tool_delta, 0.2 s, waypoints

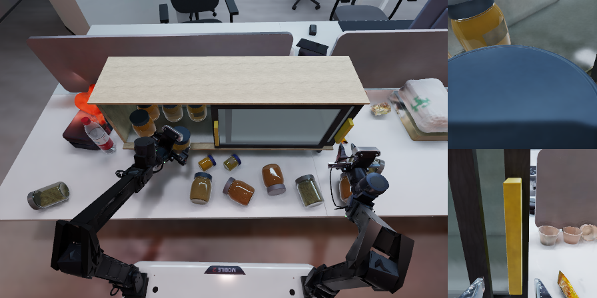R 439 680 424, 1 -1 100, 100 0 -1, 37. L -185 710 472, 44 42 79, 81 19 -55, 86. Camera 891, -1 85 52, 100 1 0

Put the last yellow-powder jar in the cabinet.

R500500500500500500499 L540491529508517483478
